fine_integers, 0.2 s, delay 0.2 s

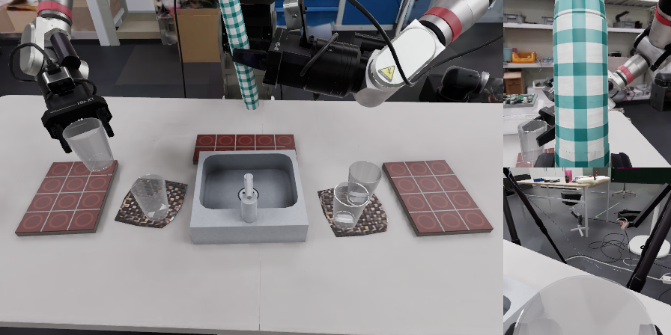R 324 -288 199, 82 55 -18, 55 -83 -6, 66. L 253 6 342, -18 -98 12, -98 19 3, 32. Camera 811 32 600, -72 -1 -69, -2 100 0
32414,-28823,19850,-20693,-5662,-16883,6631,25322,566,34218,10041,-11739,10946,3168

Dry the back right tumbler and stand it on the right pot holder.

32392,-28829,19828,-20700,-5659,-16876,2537,25872,2317,34392,9933,-11601,10996,0
